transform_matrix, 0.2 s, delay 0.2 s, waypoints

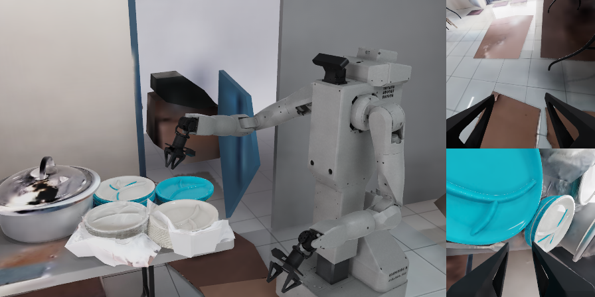R 719 -369 129, 51 14 -85, 82 24 52, 41. L 596 285 -155, 78 8 -62, -2 -99 -15, 89. Base. Camera 1518 1412 922, -49 -80 -34, -85 52 0
right matrix: -0.275 0.818 0.505 0.719 0.962 0.236 0.140 -0.369 -0.005 0.524 -0.851 0.129; gripper: 0.041
left matrix: 0.628 -0.021 0.778 0.596 -0.127 -0.989 0.076 0.285 0.768 -0.146 -0.624 -0.155; gripper: 0.089
base: 0.000 0.000 0.000

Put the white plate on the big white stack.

right matrix: -0.282 0.798 0.532 0.767 0.959 0.243 0.145 -0.387 -0.013 0.552 -0.834 0.129; gripper: 0.042
base: 0.000 0.000 0.001
